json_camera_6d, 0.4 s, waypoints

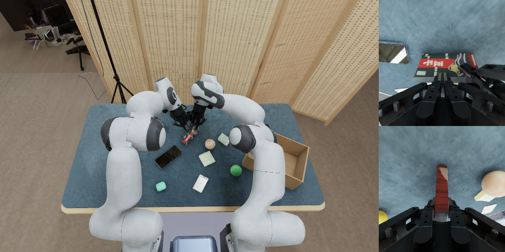R 28 4 1337, -26 89 38, 77 43 -48, 19. L -22 7 1296, 40 76 51, 65 -63 43, 1. Camera 1189, 2 -56 -83
{"right": {"position": [0.028, 0.004, 1.337], "rotation": [0.587, -0.163, 0.793, 0.765, 0.430, -0.478], "gripper": 0.019}, "left": {"position": [-0.022, 0.007, 1.296], "rotation": [-0.651, -0.161, 0.742, 0.646, -0.630, 0.431], "gripper": 0.001}}

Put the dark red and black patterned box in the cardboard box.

{"right": {"position": [0.028, 0.004, 1.337], "rotation": [0.587, -0.162, 0.793, 0.766, 0.428, -0.480], "gripper": 0.000}, "left": {"position": [-0.019, 0.018, 1.307], "rotation": [-0.663, -0.158, 0.732, 0.637, -0.632, 0.440], "gripper": 0.000}}
